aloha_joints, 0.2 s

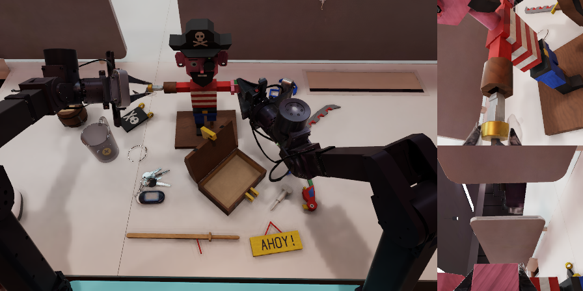R joints 25 108 55 56 -7 89, 481 -54 181, 84 54 0, 0 0 -100, 27. L joints 3 107 81 -16 62 90, 471 175 183, 38 -87 -32, -71 -5 -71, 20. Camera -21 -14 690, 54 2 -84, 2 -100 -1
[0.055, 1.876, 1.420, -0.274, 1.088, 1.565, 0.22, 0.434, 1.888, 0.962, 0.970, -0.122, 1.559, 0.31]

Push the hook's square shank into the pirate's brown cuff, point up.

[0.037, 1.872, 1.415, -0.251, 1.065, 1.552, 0.00, 0.434, 1.888, 0.962, 0.970, -0.122, 1.559, 0.00]
